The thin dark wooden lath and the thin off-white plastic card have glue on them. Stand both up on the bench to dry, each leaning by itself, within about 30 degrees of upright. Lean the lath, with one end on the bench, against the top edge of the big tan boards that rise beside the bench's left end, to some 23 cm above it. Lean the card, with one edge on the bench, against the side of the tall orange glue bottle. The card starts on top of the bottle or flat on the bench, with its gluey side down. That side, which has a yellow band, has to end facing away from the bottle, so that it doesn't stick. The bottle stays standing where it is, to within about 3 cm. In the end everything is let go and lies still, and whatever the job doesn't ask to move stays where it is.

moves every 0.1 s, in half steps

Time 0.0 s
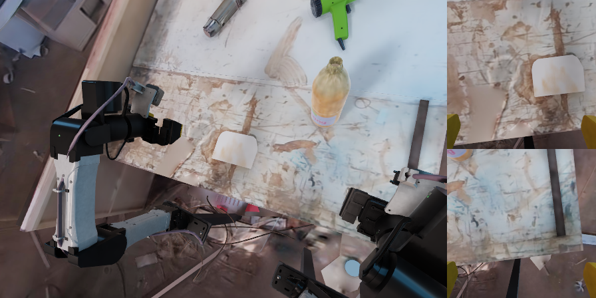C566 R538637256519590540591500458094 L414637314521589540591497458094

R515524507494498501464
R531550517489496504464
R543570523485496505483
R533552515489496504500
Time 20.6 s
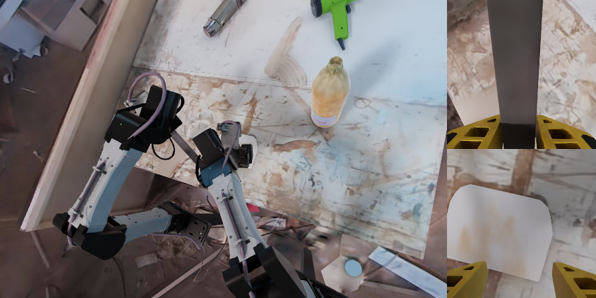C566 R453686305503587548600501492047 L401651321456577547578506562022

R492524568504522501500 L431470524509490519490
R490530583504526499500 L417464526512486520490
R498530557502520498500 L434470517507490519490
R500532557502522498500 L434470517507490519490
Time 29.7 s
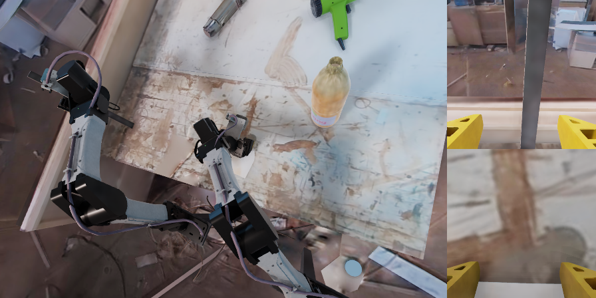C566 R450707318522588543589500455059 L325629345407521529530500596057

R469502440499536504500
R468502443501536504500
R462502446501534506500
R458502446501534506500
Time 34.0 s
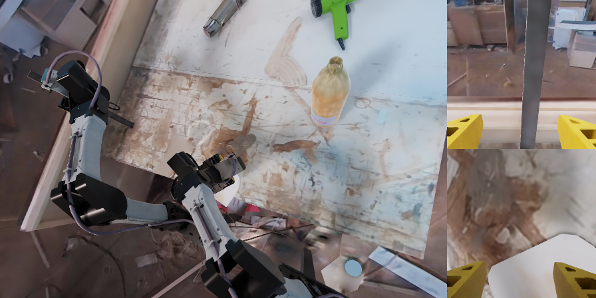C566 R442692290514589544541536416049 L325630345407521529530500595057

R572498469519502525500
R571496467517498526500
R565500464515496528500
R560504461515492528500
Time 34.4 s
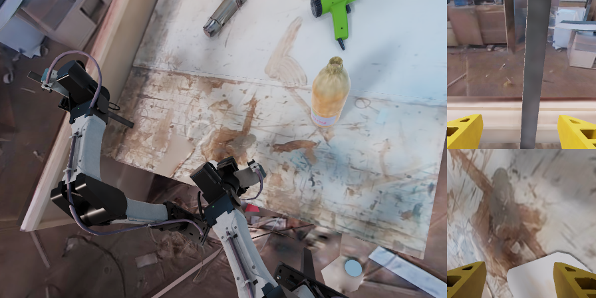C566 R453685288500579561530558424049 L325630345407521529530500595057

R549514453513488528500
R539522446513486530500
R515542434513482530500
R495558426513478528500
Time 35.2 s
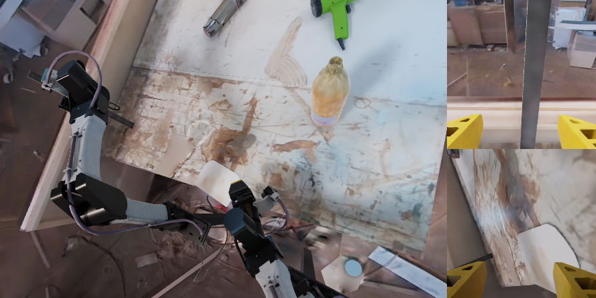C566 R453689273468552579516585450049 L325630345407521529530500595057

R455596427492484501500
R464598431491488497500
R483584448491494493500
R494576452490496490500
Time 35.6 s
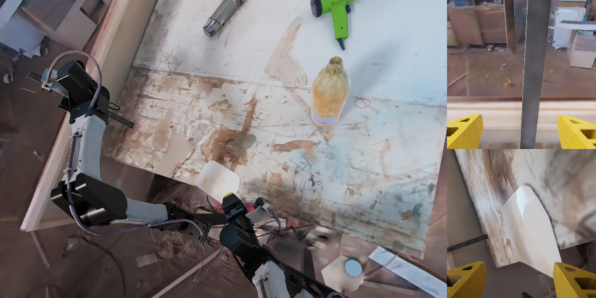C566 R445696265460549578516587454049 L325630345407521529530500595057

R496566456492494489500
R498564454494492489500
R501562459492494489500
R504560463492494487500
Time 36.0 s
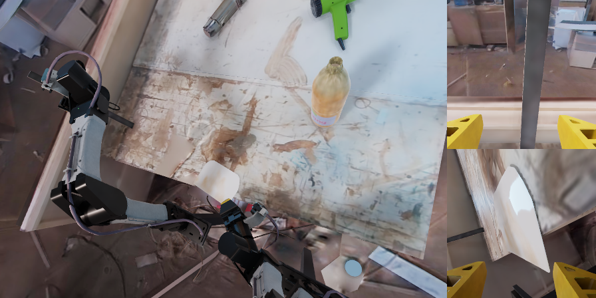C566 R442700261458547577518588456049 L325630345407521529530500595057

R506554466492496487500
R507552468492496489500
R507550468492496489500
R509550468492494489500
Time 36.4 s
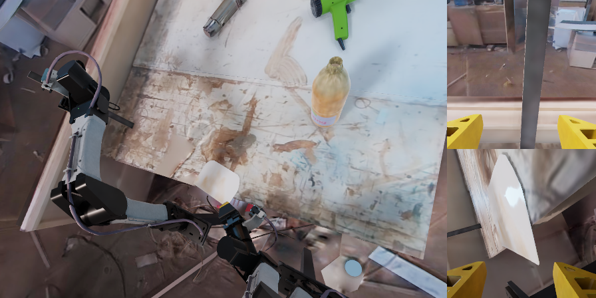C566 R440702259457546577520589458049 L325630345407521529530500595057

R509550470492494489500
R512546474492496489500
R514544477490496488500
R515540479490498490500
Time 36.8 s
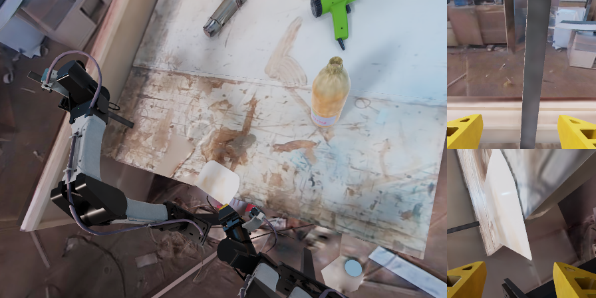C566 R439703257456546577521589459049 L325630345407521529530500595057

R515538481490498490500
R515538481490498490500
R515538481490498490500
R511532484492498491500
R506520489495498495500
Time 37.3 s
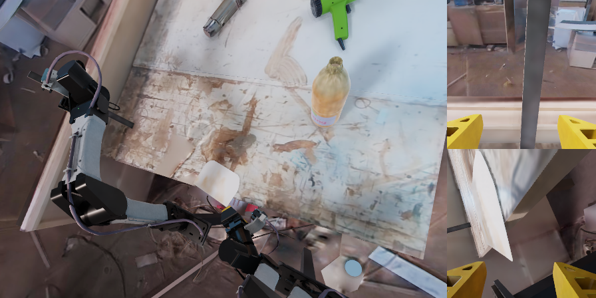C566 R441707255458550575524586456049 L325630345407521529530500595057

R503510493
hold
hold
hold
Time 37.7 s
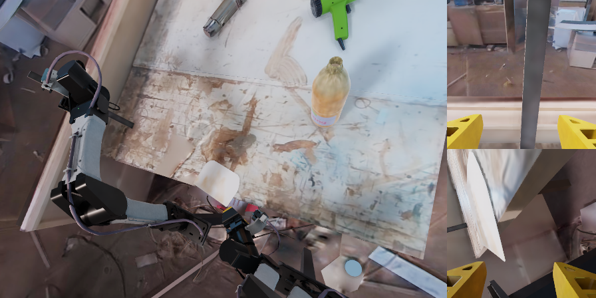C566 R442708255458551575525586455049 L325630345407521529530500595057

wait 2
R485498519
R476498535500502500500
R465492547
R471486542
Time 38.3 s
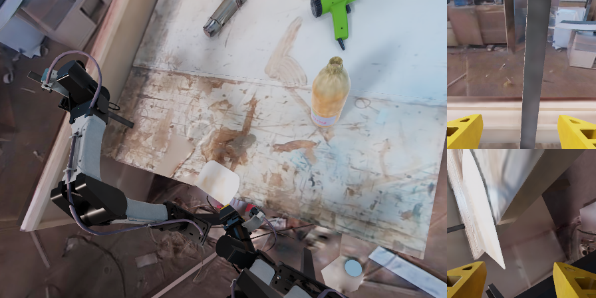C566 R439709258459552575525585454049 L325630345407521529530500595057

R476488539503502504500
R479492534
R478488536
R479488534
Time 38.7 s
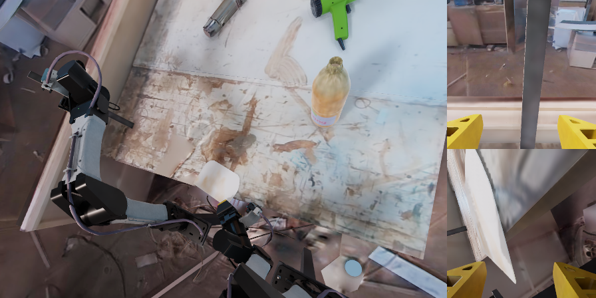C566 R437709261459552575524585454049 L325630345407521529530500595057

R481488534502502502500
R483490531
R483490531
R483490531
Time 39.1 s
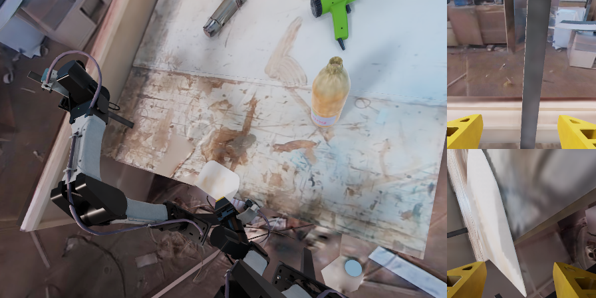C566 R435709263459552575524585454049 L325630345407521529530500595057

R486490527
R490490522
R493490517
R493490517
R493490517
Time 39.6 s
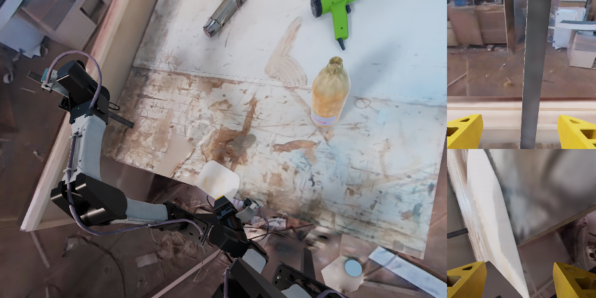C566 R434709265459552575524585454049 L325630345407521529530500595057

R493490517
R494490513
R495496507
R499498504
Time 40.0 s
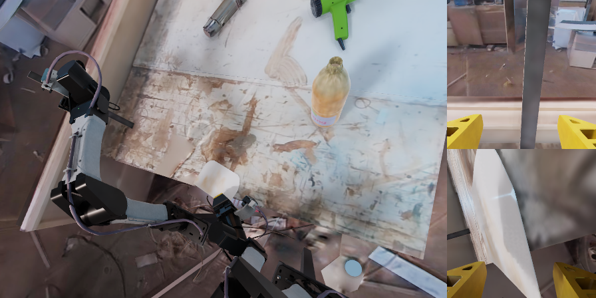C566 R433708266459551575524586454049 L325630345407521529530500595057

hold
hold
hold
hold
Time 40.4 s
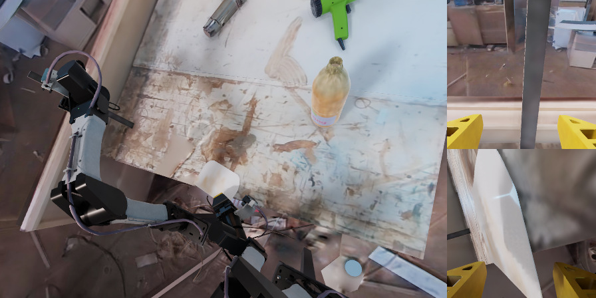C566 R433708266459551576524586454049 L325630345407521529530500595057

R497478505502502500474
R495458509502502500474
R493432515505502503488
R486406523510502508500
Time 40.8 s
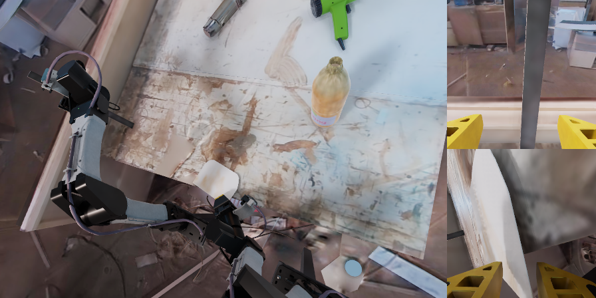C566 R433705267462555574527583452024 L325630345407521529530500595057

R486406523508500509500
R487412520508500509500
R487412520508500509500
R487414518508500509500
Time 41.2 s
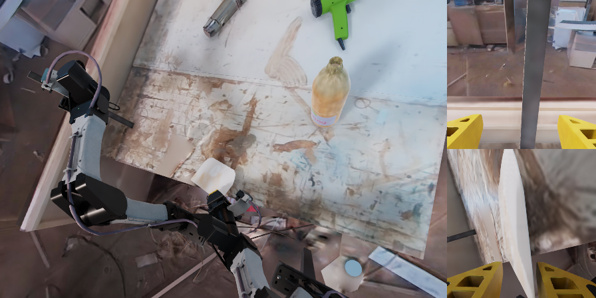C566 R432695270462555574527584452024 L325630345407521529530500595057

R490432514508500509500
R491452508508500509500
R496472503505500505500
R498478500
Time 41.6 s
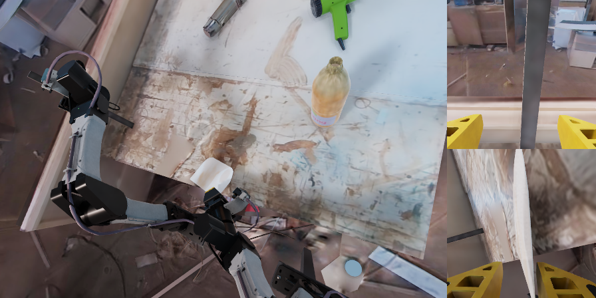C566 R431691271461553575526585453024 L325630345407521529530500595057

R498476502503500506500
R496476503505500505500
R496478503505500505500
R498484502
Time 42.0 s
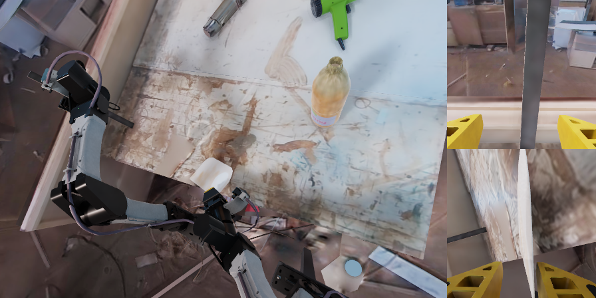C566 R431689271460552576525585454024 L325630345407521529530500595057

R498490500
R498494500
hold
hold
hold
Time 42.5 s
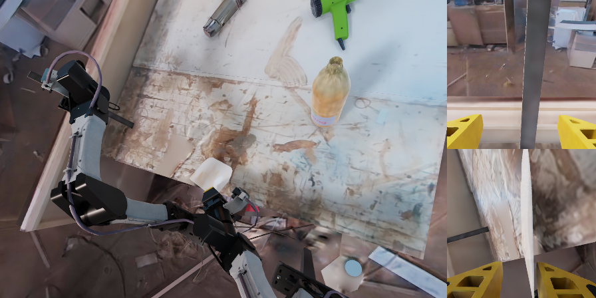C566 R431688271460551576524586455024 L325630345407521529530500595057

R500500500500500500477
R500500500500500500477
R500500500500500500494
hold
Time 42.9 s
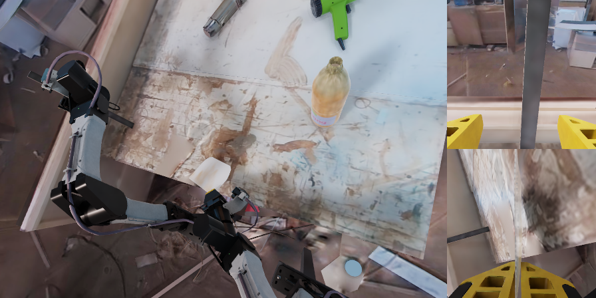C566 R431687271460551576524586455001 L325630345407521529530500595057

hold
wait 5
R521472506495502505500
R541442515490504512500
R559434526487508520500
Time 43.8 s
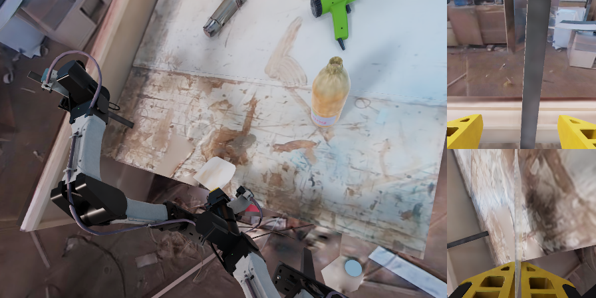C566 R437683273462554575522584451001 L325630345407521529530500595057

R556438531487508529500
R557456527481504530500
R535476516482500523500
R531470515484500525500
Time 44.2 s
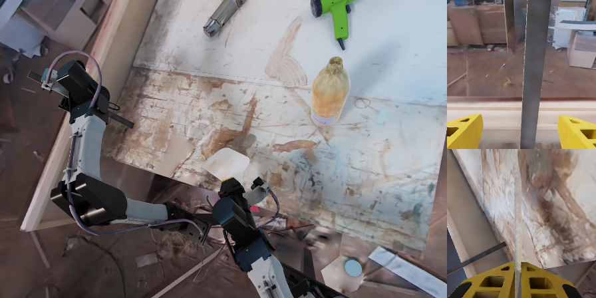C566 R448676278461555574509582444001 L325630345407521529530500595057

R535464516482500527500
R552454521481504530500
R531458517486500527500
R527460516487498529500
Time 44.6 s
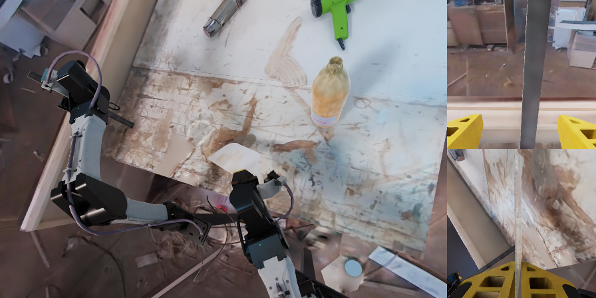C566 R457671282460557572498578437001 L325630345407521529530500595057

R537466516481500530500
R548464520479504530500
R551462526479504534500
R551468526476502537500
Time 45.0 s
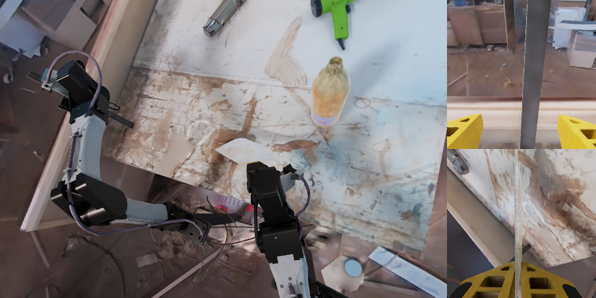C566 R469664286457558569484570431001 L325630345407521529530500595057

R543484523478502534500
R541496523476500537500
R547500524472502539500
R540502521476502535500
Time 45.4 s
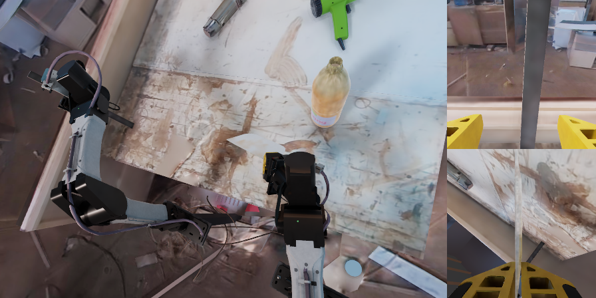C566 R480663291453559565469558425001 L325630345407521529530500595057

R542508521476502535500
R546512522474504539500
R542514521478504534500
R542520521478504536500
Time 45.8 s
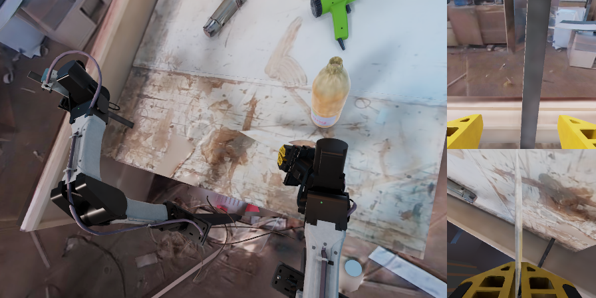C566 R489664295448559561458544421001 L325630345407521529530500595057

R547524524476504539500
R543522523479504534500
R545528523478506534500
R546528522476506539500
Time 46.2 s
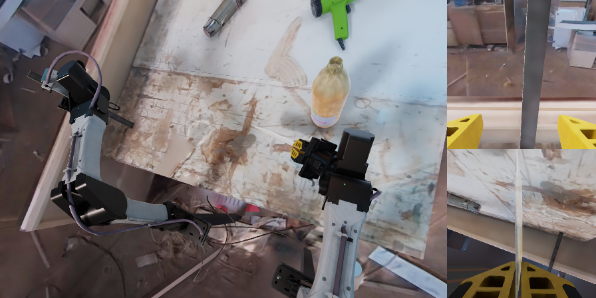C566 R499668298443558558448529419001 L325630345407521529530500595057

R543526523479506534500
R546532522478508536500
R549532524477510541500
R543526523482508536500
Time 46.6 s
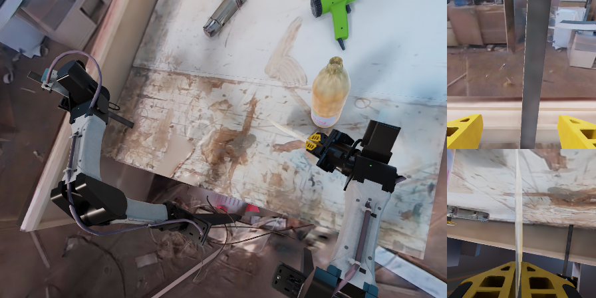C566 R508673302438556555440512421001 L325630345407521529530500595057

R540526519480508536500
R536520518479508534500
R540518521481510534500
R527518516487508529500
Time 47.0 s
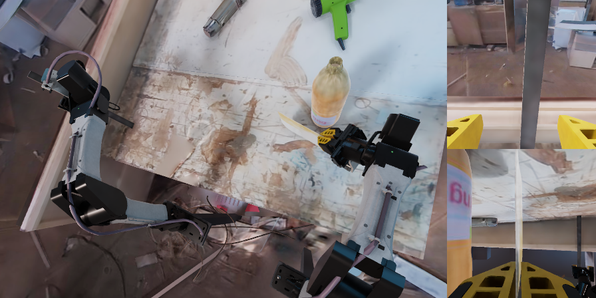C566 R515675305435554553436498423001 L325630345407521529530500595057

R520516513486506527500
R518512509486506527500
R520512511488506524500
R520514509488506524500
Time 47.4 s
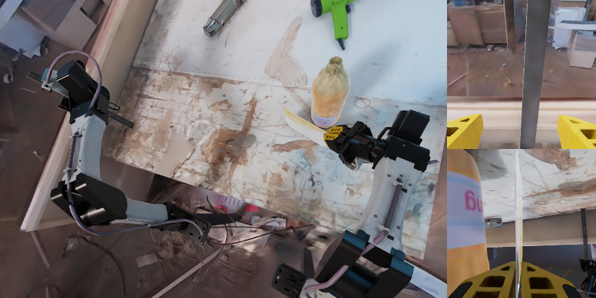C566 R519676307433552552434489425001 L325630345407521529530500595057

R516514509488504522500
R514514510490504522500
R514516510490506522500
R514516508492506522500
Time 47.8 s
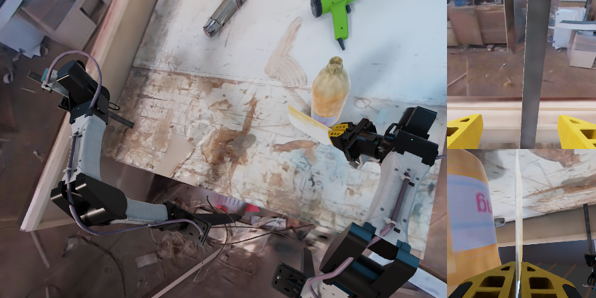C566 R522676308431551552434485427001 L325630345407521529530500595057

R509514505491504520500
R504514501493504517500
R500512502495502515500
R498514500495502515500
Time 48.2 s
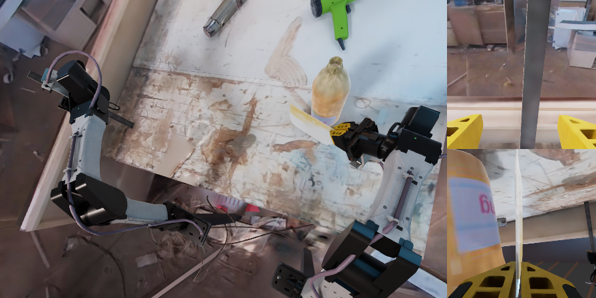C566 R523676308431551552433483428001 L325630345407521529530500595057

R500514500495502515500
R500514500495502515500
R500512500494502511500
R498506500497502507500
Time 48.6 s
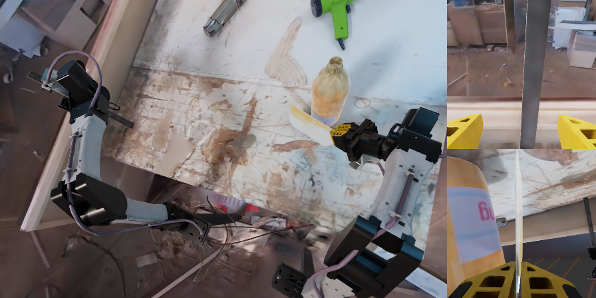C566 R523678308429548551434478428001 L325630345407521529530500595057

hold
hold
hold
hold
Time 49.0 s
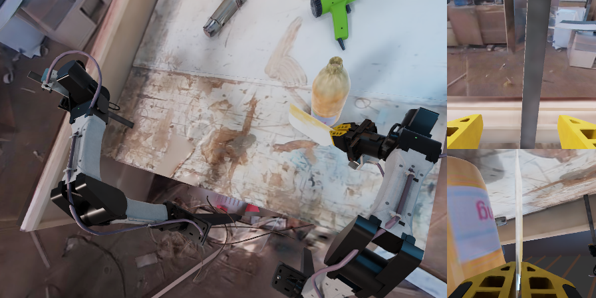C566 R522678309428547551434476429001 L325630345407521529530500595057

hold
R505512503500500502500
R509522505
R512528508502500502500
R514528508
R509522507504500501500
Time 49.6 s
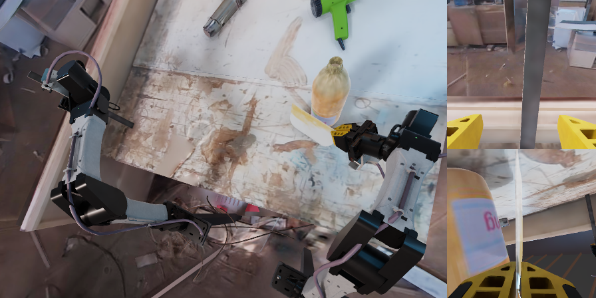C566 R524681309428546552434475430001 L325630345407521529530500595057

R509518507
R507520507
R509522505504500501500
R507518505
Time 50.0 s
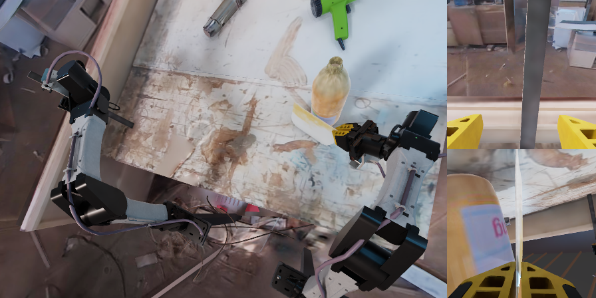C566 R525683311428545553433476430001 L325630345407521529530500595057

R504512501
R502512498
R500512498
R500512498
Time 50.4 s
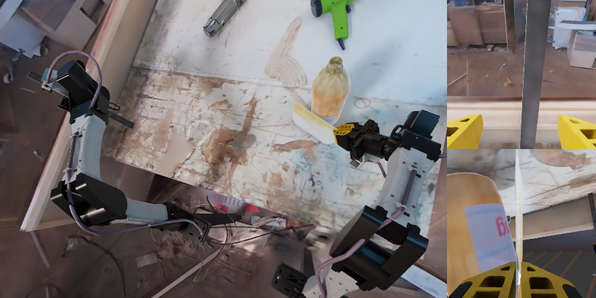C566 R525684311428544553433476429001 L325630345407521529530500595057

R500510498
R500508498
R500506498
R500506498
